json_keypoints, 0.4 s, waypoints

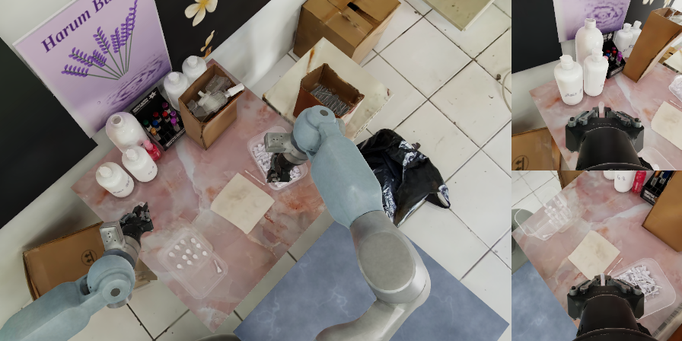R 478 -472 100, 3 33 -94, 93 -36 -9, 9. L 564 -138 97, 62 -31 -72, -34 -93 10, 12. Camera 213 -298 1233, 26 -13 -96, -44 -90 0
{"right": {"points": [474.3, -511.5, 213.4, 464.4, -466.6, 101.5, 491.7, -477.0, 98.8]}, "left": {"points": [488.9, -101.5, 183.4, 558.1, -153.0, 98.5, 569.0, -123.3, 95.3]}}

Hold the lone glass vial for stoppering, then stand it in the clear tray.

{"right": {"points": [454.5, -493.3, 202.2, 467.4, -408.6, 117.6, 486.3, -415.0, 116.4]}, "left": {"points": [467.5, -128.9, 177.6, 511.7, -212.5, 103.1, 526.5, -199.4, 99.9]}}
